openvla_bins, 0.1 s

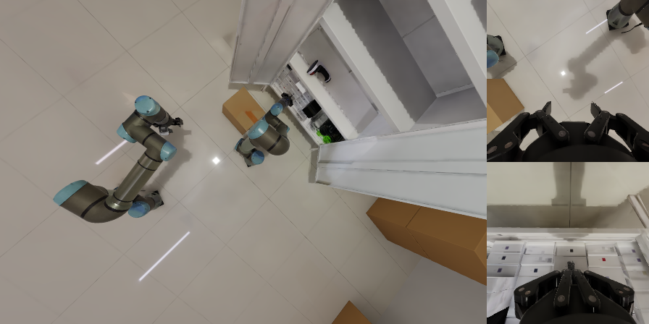R 392 -545 1140, 53 -59 61, -67 -73 -13, 0. L -437 -221 833, -19 0 98, -97 16 -19, 88. Camera 1301, 19 0 -98

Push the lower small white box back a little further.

125 131 125 125 125 127 1 128 128 128 128 128 128 255
